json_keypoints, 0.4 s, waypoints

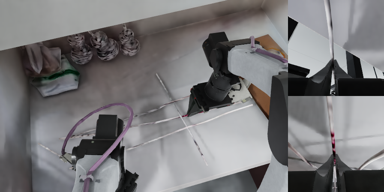R 326 -178 41, 1 14 -99, -100 7 0, 3. L 174 71 46, -1 -1 -100, 57 -82 0, 3. Camera 39 80 750, 47 -18 -86, -36 -93 0
{"right": {"points": [325.2, -195.0, 159.6, 337.4, -179.1, 40.8, 314.5, -177.5, 40.9]}, "left": {"points": [176.0, 71.6, 166.1, 181.0, 61.4, 46.0, 167.9, 80.4, 46.1]}}

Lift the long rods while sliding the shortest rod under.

{"right": {"points": [326.2, -194.6, 157.4, 336.7, -177.0, 38.8, 316.7, -175.8, 38.9]}, "left": {"points": [176.0, 73.0, 165.9, 179.6, 63.6, 46.0, 168.3, 80.0, 46.0]}}
